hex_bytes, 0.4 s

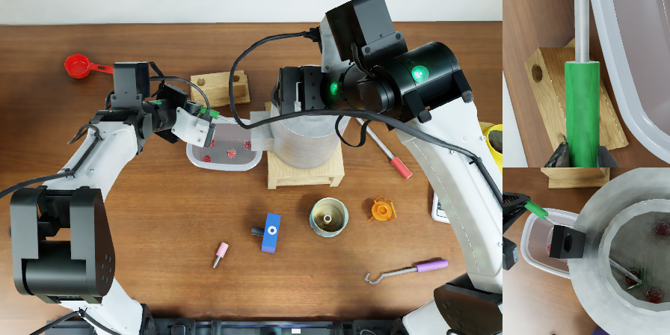R 79 574 329, -37 85 39, 93 32 19, 95. L -125 776 417, 49 70 51, -28 68 -67, 15. Camera 898, -1 94 35, 100 1 0

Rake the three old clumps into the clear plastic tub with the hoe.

8008008008008008000157F78038007F97FC7F9FFF
